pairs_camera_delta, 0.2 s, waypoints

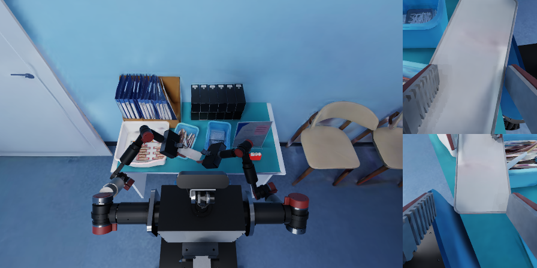R -3 135 1277, -64 16 75, 39 -77 50, 58. L -101 108 1319, 66 44 61, -12 86 -50, 53. Camera 1359, 2 -53 -85

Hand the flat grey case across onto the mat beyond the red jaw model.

R: position x=+0 y=+0 z=+0 rotation rx=+0.0 ry=+0.0 rz=+0.2 grip=+1 | L: position x=-3 y=-2 z=+2 rotation rx=+0.0 ry=+0.2 rz=+0.1 grip=-40
